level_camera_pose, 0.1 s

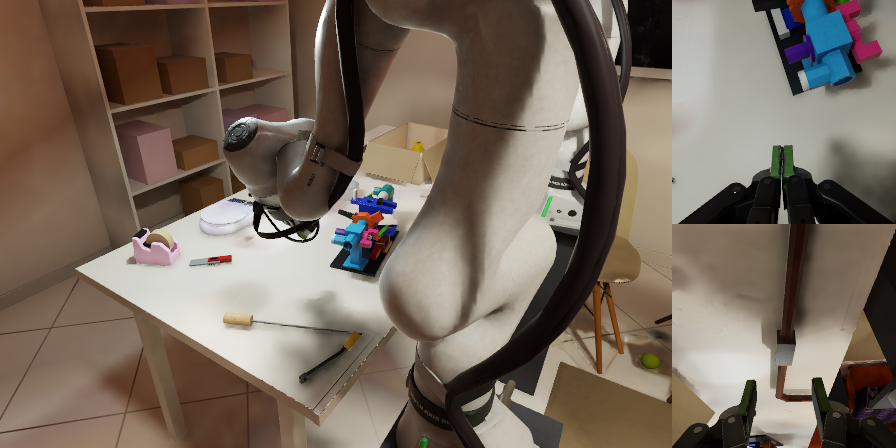R 582 567 1532, -28 88 -39, 81 0 -58, 47. L -78 487 856, 23 83 51, 79 14 -60, 0. Camera 642, 0 48 88, 100 1 0
R645642633472588461581500442047 L481622464523583551579514440000

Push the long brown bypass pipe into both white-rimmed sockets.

R647644635469587460577498436046
